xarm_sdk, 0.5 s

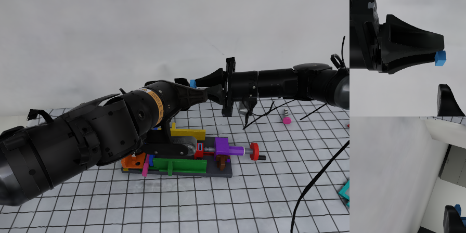R 420 -9 254, 27 93 -25, -93 19 -31, 18. L 355 40 304, 83 -35 -44, 25 93 -26, 29. Camera 24 39 577, 69 2 -72, -1 -100 -4
right.set_servo_cartesian([420.4, -8.6, 253.8, -128.8, 66.6, -52.6])
right.set_gripper_position(154)
left.set_servo_cartesian([355.2, 39.8, 304.1, -150.0, 59.2, -168.7])
left.set_gripper_position(245)

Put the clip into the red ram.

right.set_servo_cartesian([420.4, -8.6, 253.9, -128.6, 66.5, -52.4])
right.set_gripper_position(0)
left.set_servo_cartesian([370.3, 31.1, 298.2, -149.8, 59.6, -168.5])
left.set_gripper_position(241)
